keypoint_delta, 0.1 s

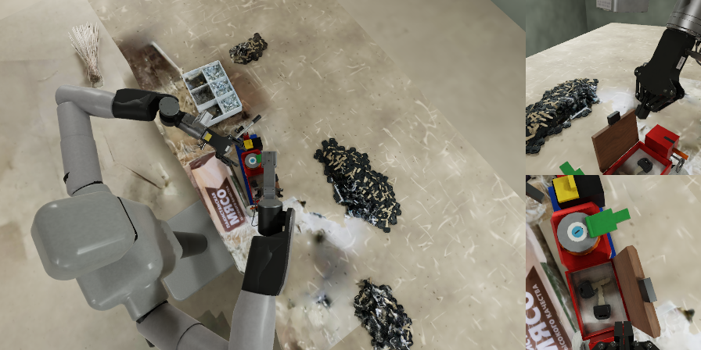R 27 848 168, 1 90 43, 100 0 -3, 0. L -75 838 278, 82 38 -44, -47 -1 -88, 55. Camera 1046, 1 97 24, 100 -1 0

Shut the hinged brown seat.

R528495511510491521510491517 L456483524498522504499521538
